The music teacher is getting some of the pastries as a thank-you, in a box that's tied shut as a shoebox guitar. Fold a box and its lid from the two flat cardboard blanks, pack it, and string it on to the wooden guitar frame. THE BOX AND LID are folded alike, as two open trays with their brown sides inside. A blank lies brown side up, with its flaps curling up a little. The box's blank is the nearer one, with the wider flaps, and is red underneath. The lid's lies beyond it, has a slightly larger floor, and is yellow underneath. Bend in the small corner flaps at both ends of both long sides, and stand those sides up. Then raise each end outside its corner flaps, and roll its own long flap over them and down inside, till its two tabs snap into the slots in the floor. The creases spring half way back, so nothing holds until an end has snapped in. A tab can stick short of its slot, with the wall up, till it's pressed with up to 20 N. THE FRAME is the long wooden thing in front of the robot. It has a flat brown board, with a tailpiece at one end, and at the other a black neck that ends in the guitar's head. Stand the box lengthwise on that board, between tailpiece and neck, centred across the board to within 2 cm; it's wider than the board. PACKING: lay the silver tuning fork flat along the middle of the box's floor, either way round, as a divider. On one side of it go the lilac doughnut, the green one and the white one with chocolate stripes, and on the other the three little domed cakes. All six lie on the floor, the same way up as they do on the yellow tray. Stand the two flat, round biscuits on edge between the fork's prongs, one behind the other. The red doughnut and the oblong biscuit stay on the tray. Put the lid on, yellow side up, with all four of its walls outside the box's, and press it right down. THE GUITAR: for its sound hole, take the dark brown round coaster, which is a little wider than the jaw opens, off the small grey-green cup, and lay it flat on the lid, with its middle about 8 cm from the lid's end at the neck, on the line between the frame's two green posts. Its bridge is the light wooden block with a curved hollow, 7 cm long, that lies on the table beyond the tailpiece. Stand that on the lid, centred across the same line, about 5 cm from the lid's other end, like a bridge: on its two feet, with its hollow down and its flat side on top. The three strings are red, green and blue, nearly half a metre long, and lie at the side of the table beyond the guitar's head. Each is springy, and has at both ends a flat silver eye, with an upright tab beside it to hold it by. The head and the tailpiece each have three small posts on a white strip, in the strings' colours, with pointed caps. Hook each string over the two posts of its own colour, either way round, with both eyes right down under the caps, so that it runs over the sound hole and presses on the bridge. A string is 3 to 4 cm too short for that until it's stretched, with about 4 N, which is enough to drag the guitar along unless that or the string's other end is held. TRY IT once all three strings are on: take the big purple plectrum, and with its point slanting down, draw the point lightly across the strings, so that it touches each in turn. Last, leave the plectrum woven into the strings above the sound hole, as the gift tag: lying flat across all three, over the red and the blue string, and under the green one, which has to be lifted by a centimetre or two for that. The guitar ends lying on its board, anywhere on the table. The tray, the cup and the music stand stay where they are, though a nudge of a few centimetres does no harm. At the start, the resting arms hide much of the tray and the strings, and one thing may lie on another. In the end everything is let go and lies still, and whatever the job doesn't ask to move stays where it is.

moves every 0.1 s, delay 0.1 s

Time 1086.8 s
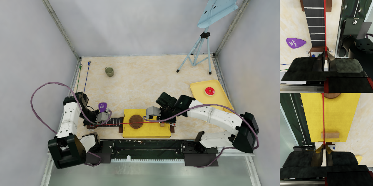C560 R530712321467594501501500600007 L425719319535593490502489401006

R523507496499497500494 L493500500
R521508496499497499494 L493500500
R520508495499497498494 L494500500
R517509496499497497494 L494500500
R515509496499497496494 L494500500
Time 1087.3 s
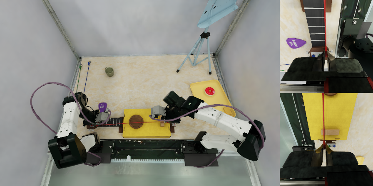C560 R533711320460592501502500600007 L425719319536593490501489401006

R513509496499497494494 L496500500
R513510496499497494494 L499500500
R510510496499497494494 L498501500500499503495
R508510496499497494494 L498501500500499503495
R508510496499497493494 L497501499500498503495
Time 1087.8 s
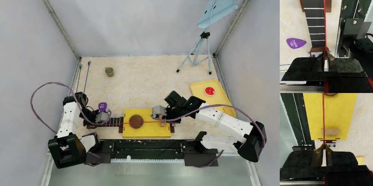C560 R534711320459591501502500600007 L425719319535593490501489401006

R509510496499497493494 L497501499499498503495
R510510497499498493494 L497501499499498502495
R510510497499498493494 L497501499499498502495
R510510497499498493494 L496501499
R510510497499498493494 L497501499
R510510497499498493494 L497501499
R510510497499498493494 L497501499
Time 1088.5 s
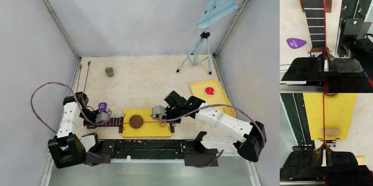C560 R534711320459591501502500600007 L425719319535593490501489401006

R509509497500498494494 L497501499
R509507498500498495494 L497501499
R508505498500498496494 L497501499
R506503498500498497494 L497501499499499503495
R506503498500498497494 L497501499499499503495
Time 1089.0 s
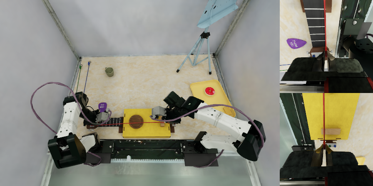C560 R534713320461592500501500600007 L425719319535593490501489401006

R506503498500498497494 L496501499499499503495
R506503498500499497494 L496501499499498503495
R506503498500499497494 L496501498499498503495
R506503498500499497494 L496501498499498503495
R506503498500499497494 L495501498499498503495
R506503498500499497494 L496501498499498503495
R506502498500499497494 L496501498499498503495
R505501498 L496501498499499503495
R504501499 L495501498498498503495
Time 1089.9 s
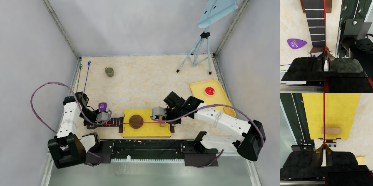C560 R535713320462593500501500600007 L425719319536593491501490401006

R503501499 L495501498498498503495
R503501499 L496501498498498503495
R503501499 L496500498499498503495
R502501499 L496500498499498503495
R502501499 L495501498499498503495
R502501499 L495501498499498503495
R502501499 L495501498499498503495
R502501499 L496501498499498503495
R502500499 L495501497498498503495
R502500499 L495501497498498503495
L495501497498498503495
L495501497498498503495
L496501497498498503495
R501500499 L496501497499498503495
R500501499 L495501498499498503495
R500503499 L495501497499498503495
R500505499500500501494 L495501497498498503495
R499508499500500502494 L495501497498498503495
